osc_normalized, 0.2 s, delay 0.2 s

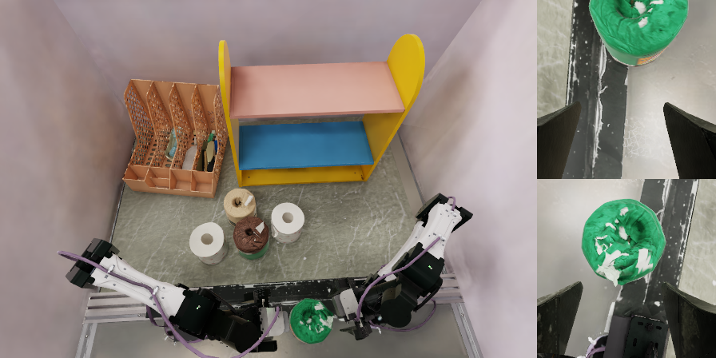R -65 -151 167, -16 80 -58, 98 21 2, 81. L -68 29 143, 8 -77 -64, -100 -6 -6, 83. Camera -122 30 988, 50 -3 -87, -6 -100 0

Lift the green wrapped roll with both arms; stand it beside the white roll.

[-0.003, -0.001, -0.008, 0.002, -0.003, 0.003, -0.78, 0.002, -0.004, -0.006, 0.000, 0.000, 0.000, -0.83]
